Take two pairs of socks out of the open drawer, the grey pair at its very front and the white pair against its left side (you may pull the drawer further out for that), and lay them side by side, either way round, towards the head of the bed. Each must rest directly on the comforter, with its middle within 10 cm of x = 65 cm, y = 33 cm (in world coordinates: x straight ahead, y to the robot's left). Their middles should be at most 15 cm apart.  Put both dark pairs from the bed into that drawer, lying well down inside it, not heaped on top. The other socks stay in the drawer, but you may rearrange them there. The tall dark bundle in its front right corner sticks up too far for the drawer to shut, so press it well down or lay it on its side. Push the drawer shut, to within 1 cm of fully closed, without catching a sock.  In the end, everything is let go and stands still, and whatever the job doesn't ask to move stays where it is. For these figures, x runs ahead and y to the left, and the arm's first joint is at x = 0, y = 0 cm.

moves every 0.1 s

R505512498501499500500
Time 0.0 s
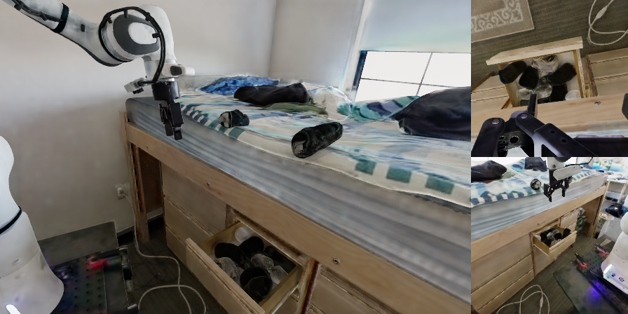C523 R456559418515598487451519585088e372468335

R511523496501498501500
R521545491502496501500
R531561487503494502500
R538574483503493502500
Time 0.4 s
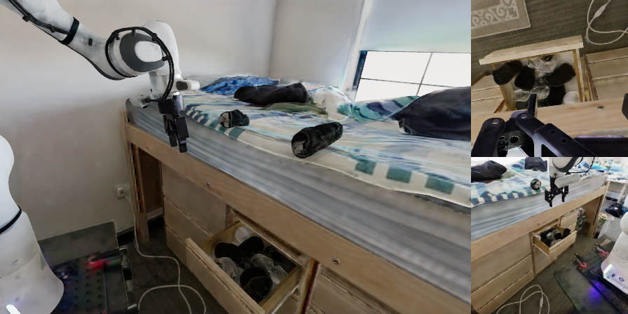C523 R461571416514598490449516584088e376467337

R541580481503492503500
R541581482503492503500
R540581483504492503500
R540581485504491502500
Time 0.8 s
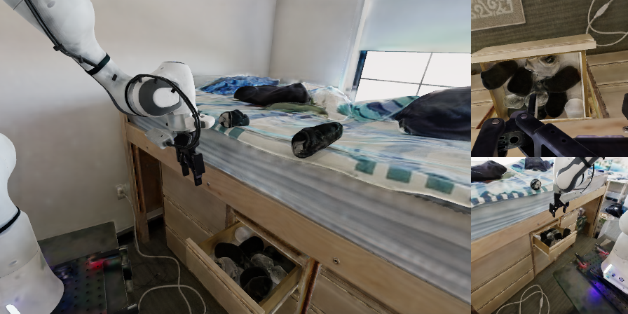C523 R472594410512599495443511582088e391467345

R540581485504491502500
R540581485504491502500
R541582486504491503500
R541580487503491503500
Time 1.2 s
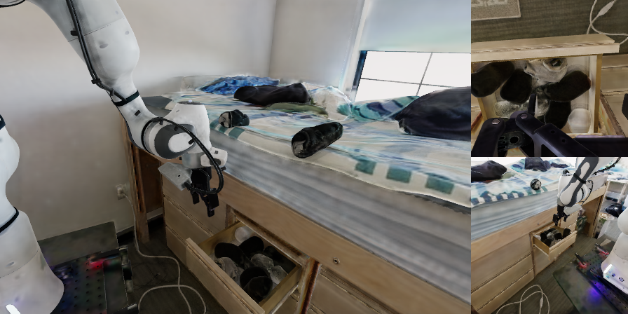C523 R481618405509600500438506578088e411471353

R542577489503492502500
R538564493503493501500
R532552496503494501500
R523531500502495500500
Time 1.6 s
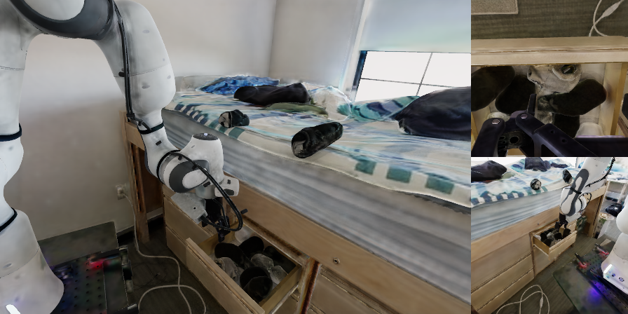C523 R489636401507600503434502575088e430481358

R517515502501496499500
R512503504501497499500
R509498503501497498500
R507497502
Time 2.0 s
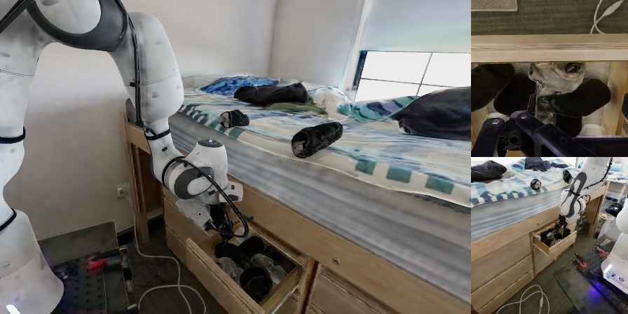C523 R491639401507600504433501574088e434484359

R505498501
R504498500
R503499499
R502499499
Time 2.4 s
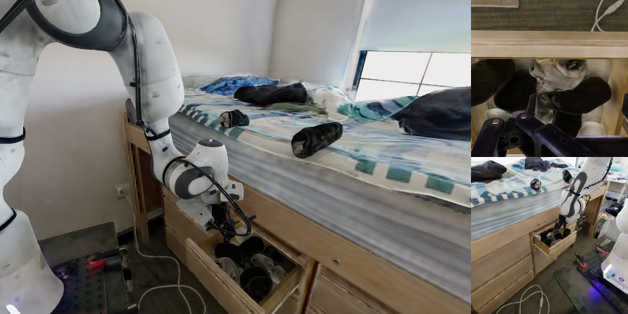C523 R493639401508600505431502573088e434484359

hold
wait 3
R502514503
R505529505501500498500
R509548508502500496500
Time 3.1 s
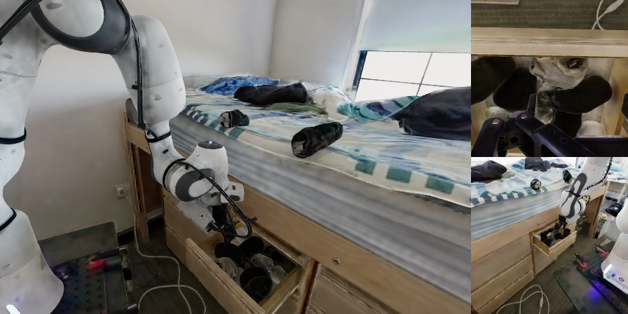C523 R493641402509599506430502572088e436486360

R512564509503501495500
R511569509502502496500
R511568508502502497500
R508558505500502498500
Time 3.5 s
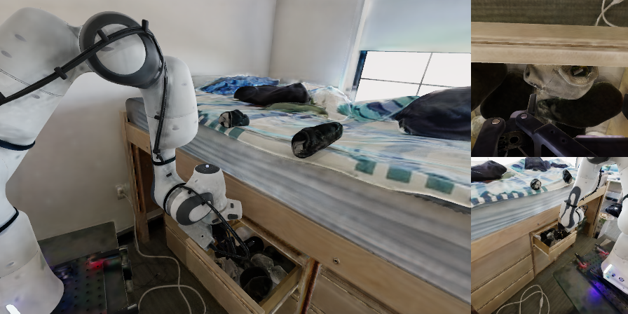C523 R495658403512599509430502571088e445498367

R506549501
R500533495497503501500
R495520490496503503500
R490509485496503504500
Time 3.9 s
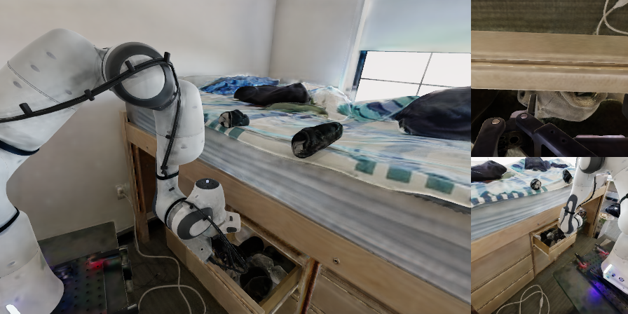C523 R494669403511599508430502571088e450507371

R485503479495503504500
R477500471495503504500
R470499465495503505500
R462498458495502505500
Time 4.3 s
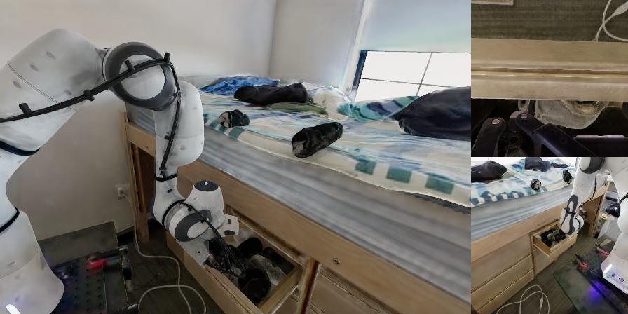C523 R490670399508599506430501571088e450507371

R457497453495502506500
R458496454495502505500
R460495457495502505500
R470494467496502503500
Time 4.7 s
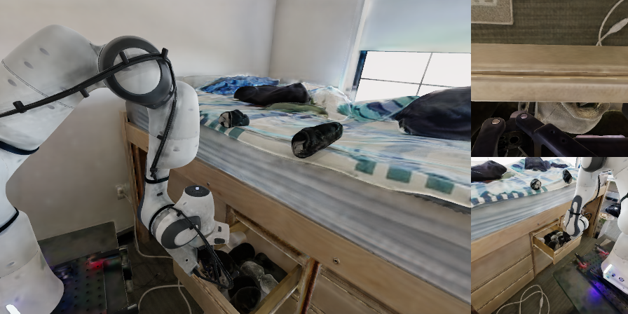C523 R482671391505600504430500572088e450505369

R479494476497501502500
R487493484497501501500
R491493488
R492493489
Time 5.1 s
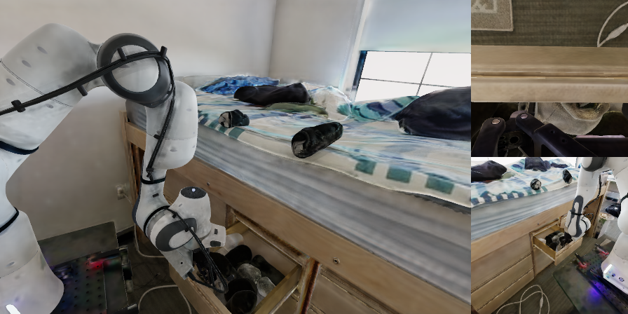C523 R479671388504600503431500572088e450504369

R492493489
R493494490
R494496492
R496498495
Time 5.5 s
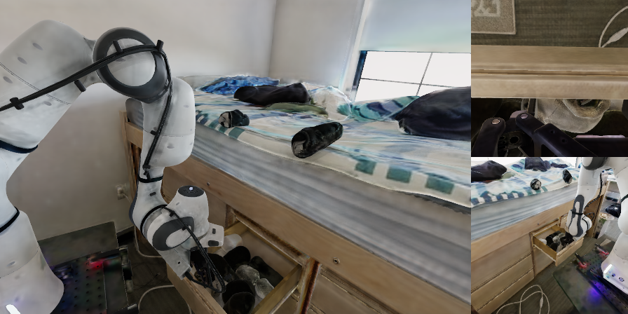C523 R477669386504600502431501572088e448503369

R498499498
hold
hold
R501502501
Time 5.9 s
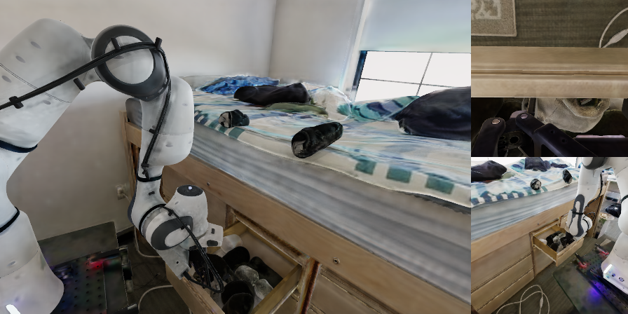C523 R477669385503600501431501573088e448502369

R501502502
R501502502
R501502502
R501502502
R501502502
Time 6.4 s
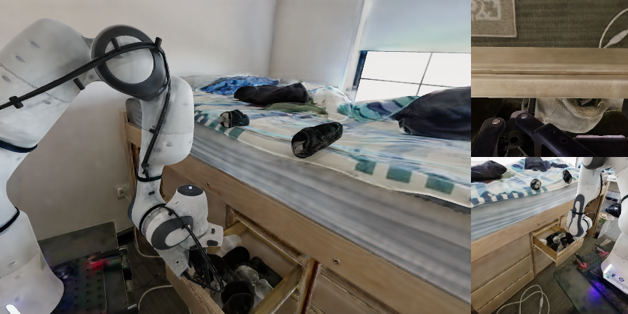C523 R477669385503600501431501573088e448502369

R501502502
R502501502
R505491510502501498500
R508480519504503496500
R514472534507505493500
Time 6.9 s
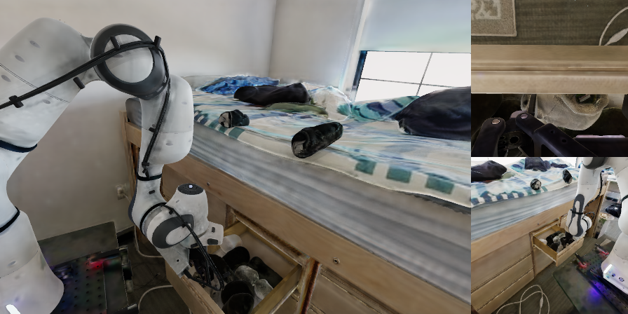C523 R477667387504600501432502573088e447501370

R519466546510507490500
R524470560514510487487
R528477569517513486487
R531489573520514486481
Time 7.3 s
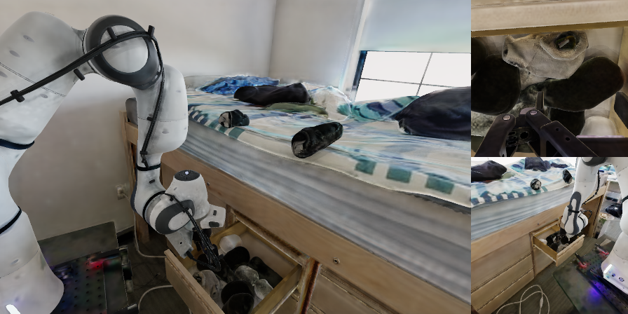C523 R484659403516598512438500579074e443499373

R536499575521514486491
R539515569525508493492
R541528563529501499500
R540533549528498503500
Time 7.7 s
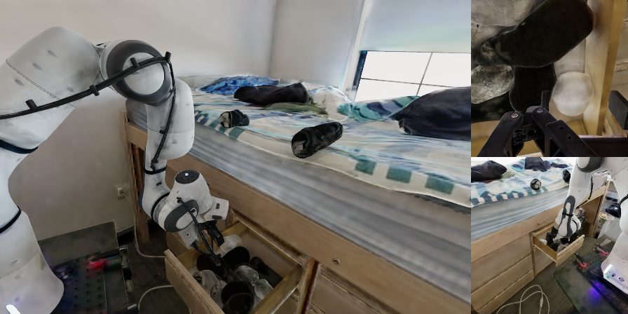C523 R490660424521592531441487580065e448508374

R543531536526498503500
R536522522519501501500
R524512519513502499500
R513504518509501498500
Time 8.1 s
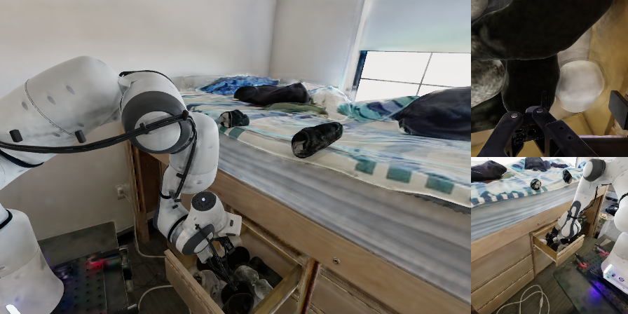C523 R499668427518588545442473577065e462521360

R507498518506500498500
R506495514505500498500
R508496509504501497500
R507498504504501498500
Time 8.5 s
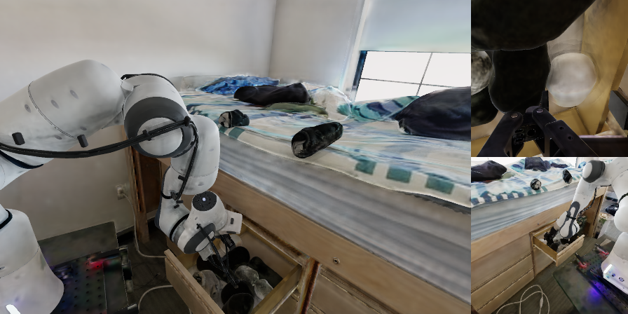C523 R499667431519586547441471575065e462523360

R505500501503501499500e504506495
R503502499
R501501499
hold
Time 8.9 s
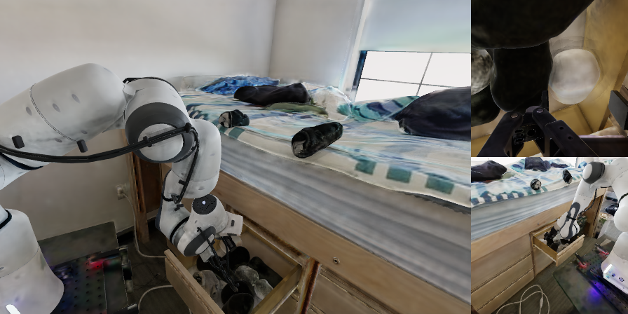C523 R501667431520585549442470576065e463525359

hold
hold
hold
hold
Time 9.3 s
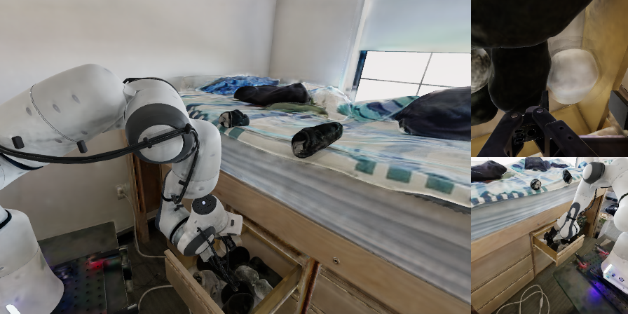C523 R501667431520584550441470575065e463525359

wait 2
R502508505500500499500
R505517512
R506525517
R507531520
R508532519
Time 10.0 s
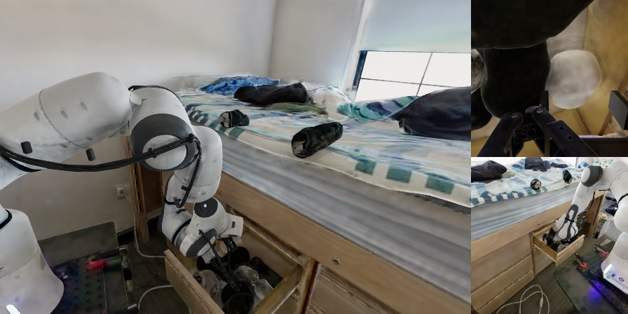C523 R502672434520584551440470574065e464530361

R509531516
R511529513
R511527511
R508521509498501499460
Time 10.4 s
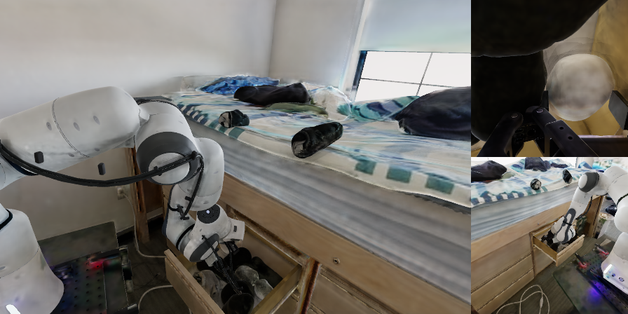C523 R504678437521583551440469574064e465537362

R506516507498501499460
R504512505498501500460e500510503
R504509503498501500460e500507501
R503510501498501501460
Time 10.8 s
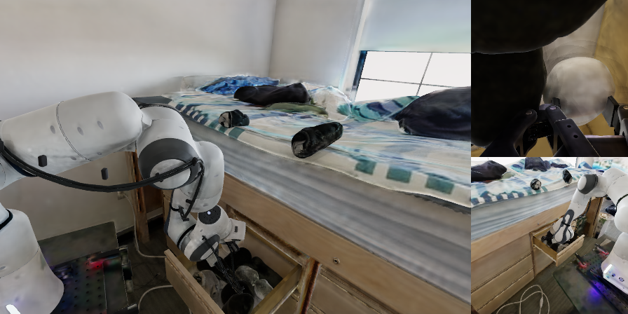C523 R506679439522583551440470574046e465540363

R502511499498501501460
R501511498498501501460
R501511498
R497500490
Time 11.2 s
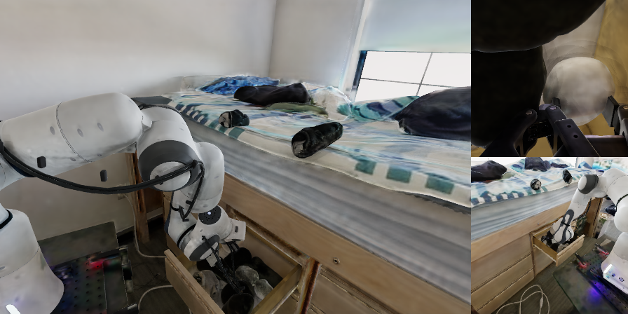C523 R506679439522583552440470574046e465540362

R493488483
R488476474498501500490
R483463466
R475453459494503499490
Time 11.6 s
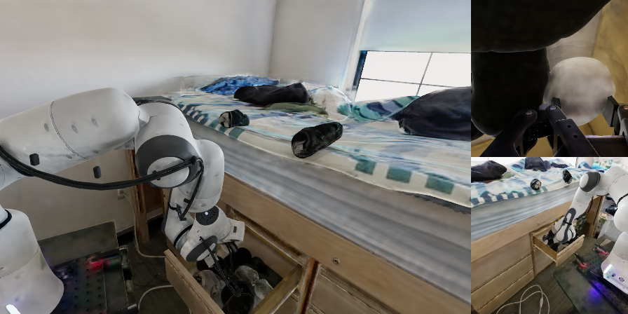C523 R504675435523582552440470574046e465535361

R469448454489504499490
R460443447481507499490e452403532
R452437443474508499490e428393546
R453439448474508499490
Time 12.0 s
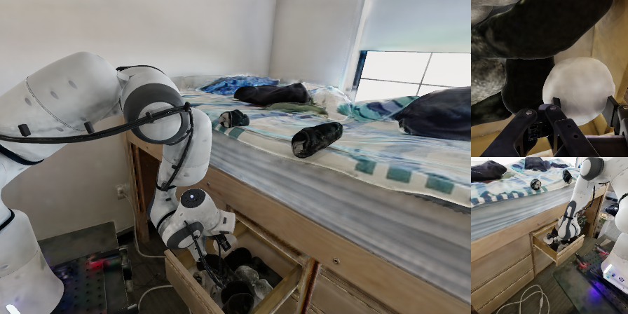C523 R496664423526588538444482581045e457517367

R456443454477507499490
R469457465484506499490
R482472472490504500490
R492484478494503501490
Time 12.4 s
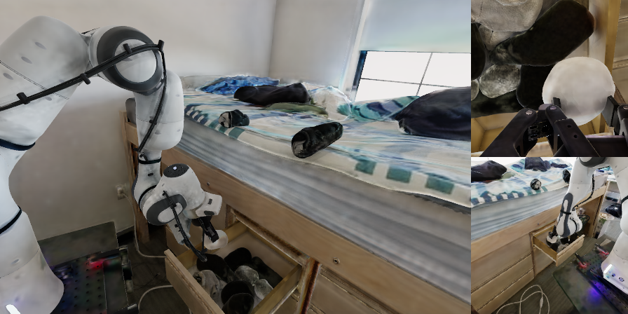C523 R487653418528593525446494584045e442500376

R498492482496503501490
R500495486497503501490
R499495490498503501490
R498494493
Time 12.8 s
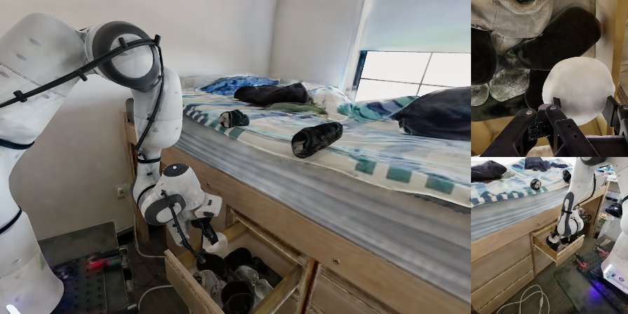C523 R487653414528593522448495585045e441498376

R498494497
R498495499
R499498501
hold
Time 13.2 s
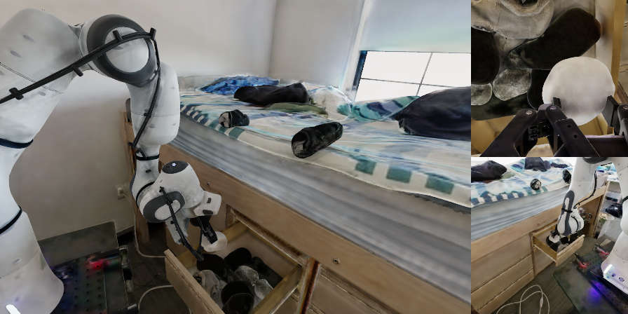C523 R486651414528594521448496586045e439497375

hold
R501502500
R501502500
R501502500
R500502501
R500502501
R500502501
R500502501
R496487501498500502490
R492472500496500505490
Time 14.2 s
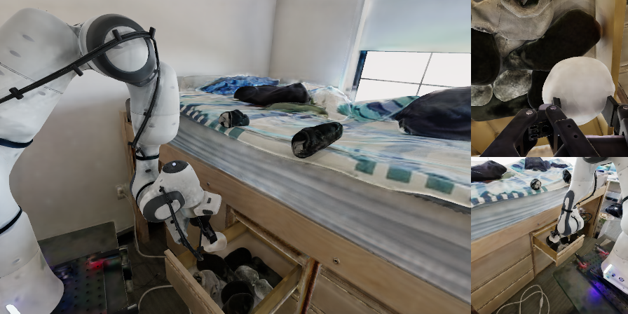C523 R486651413527594520449496586045e437495375

R486445500494500508490
R481420499492500510490
R476401499490500512490
R471393499490501513490
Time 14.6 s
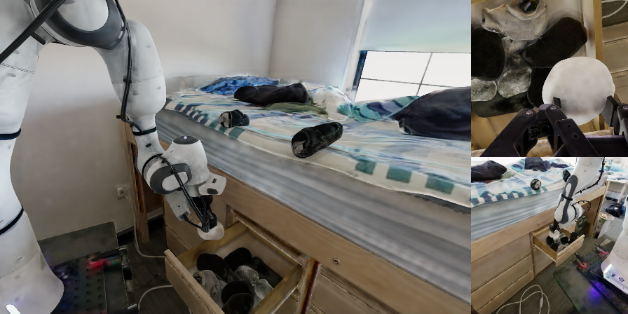C523 R483634415516598511449498586045e423481368

R467392504494500510490
R467396506497499506490
R471402508499498502490
R474407510
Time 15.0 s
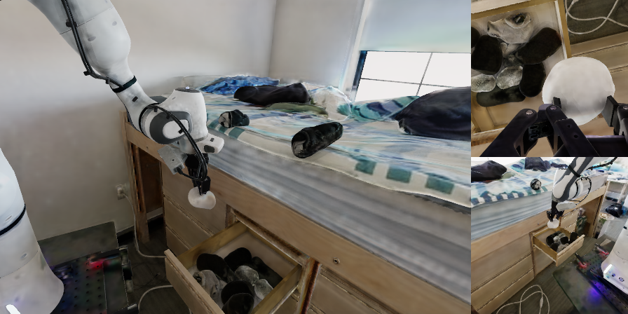C523 R474604419507599508449497586045e402469351

R476408513
R478408517499498499490
R481407521
R483407522499498499490
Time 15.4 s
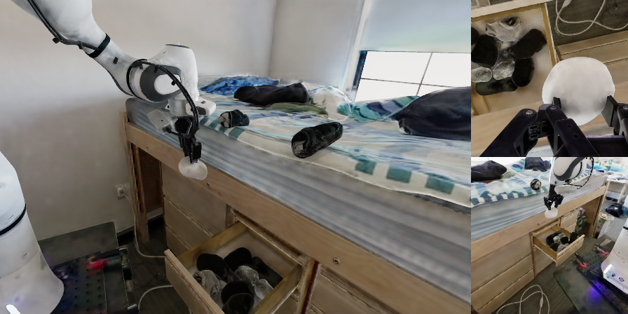C523 R467578425506599509447496585045e389466337

R485408523
R485409523499498499490
R486410528
R487412533499498499490
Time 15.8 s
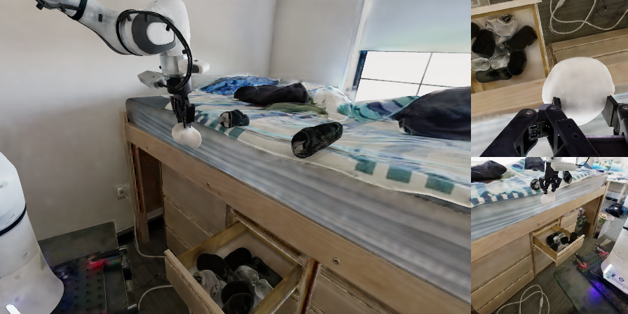C523 R461551431506599509445496584045e384466332

R492417545500498500490
R496423556501498500490
R506437571508497498490
R514450584514495497490
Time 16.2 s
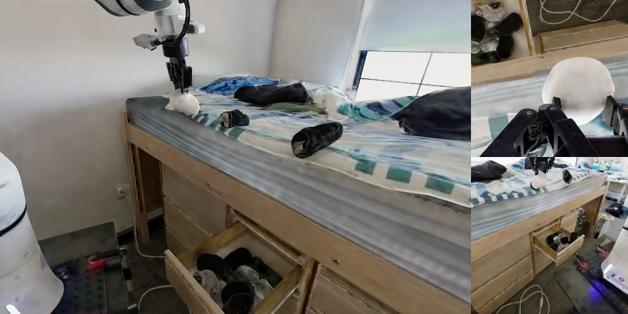C523 R458528445508599515443493582045e385466335

R523469593518494496490
R530481599520494495490
R534491601520493494490
R536496602520492494490
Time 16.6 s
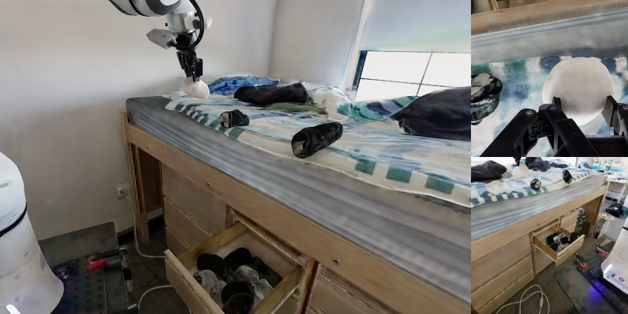C523 R465522470512593534439480577045e392467346

R534502596519492494490
R533505589519492493490
R529519574514494495490
R525531561509495496490
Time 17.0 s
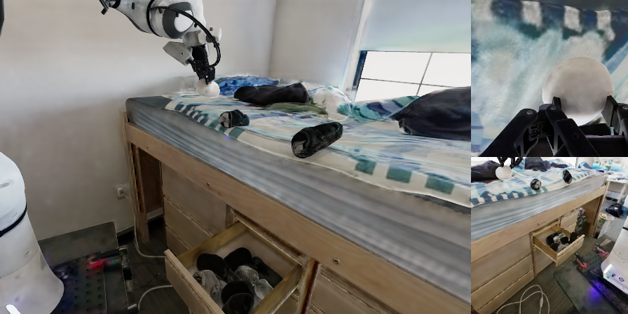C523 R473526492514586549435471570045e400470358

R521540545505496497490
R518544536503497497490
R514539525503497497490
R510533517502497498490
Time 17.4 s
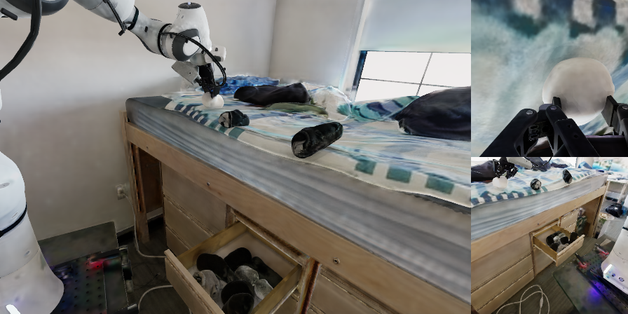C523 R477540501515585550434471569045e405473366

R507520511502497498490
R505509507502497498490
R504503504502498498530
R503503504502498498530
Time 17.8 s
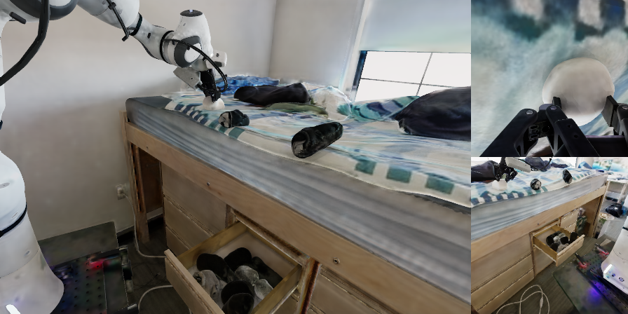C523 R477543502515585551434470569048e407474368

R503503504502498498530
R503503504502498498522
R503503503501498498513
R503502501
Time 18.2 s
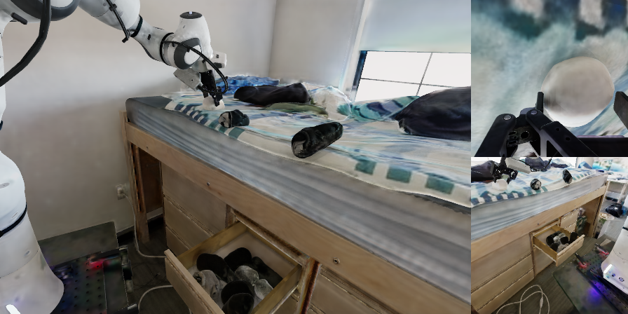C523 R478544503515584552432471567074e407475369

R503501500
R502499499
hold
hold
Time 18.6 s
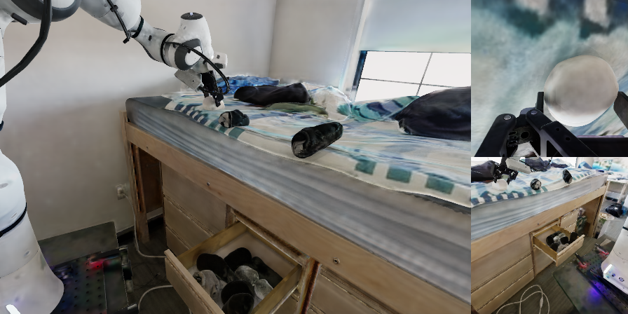C523 R478544503515584552432471567074e407475369

hold
hold
R499484496500500500505
R498470491500500500505
R498455484500500500511
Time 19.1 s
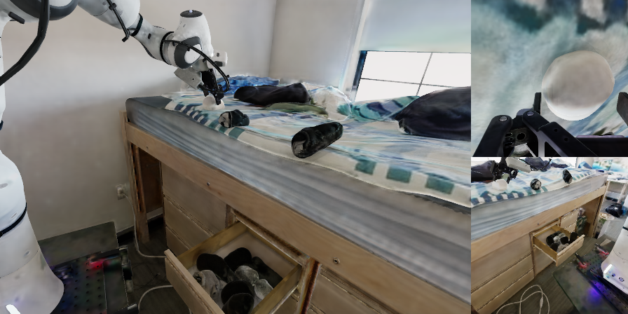C523 R478540502516583553431471567080e406474367

R497446477499500501508
R502454464496501501507
R507466455493502501500
R517483439489503501500
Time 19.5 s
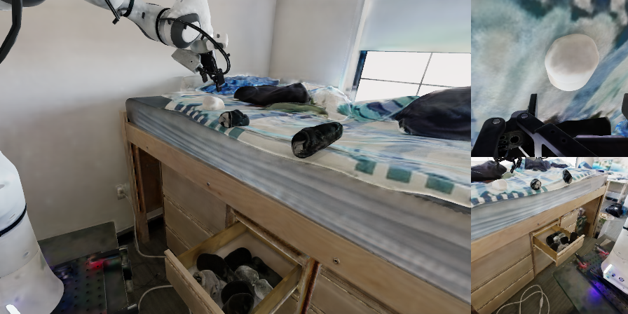C523 R479527494516584552432471568087e403471361

R526497426485504500500
R532505415483504499500
R533508409483504499500
R531508409483504499500
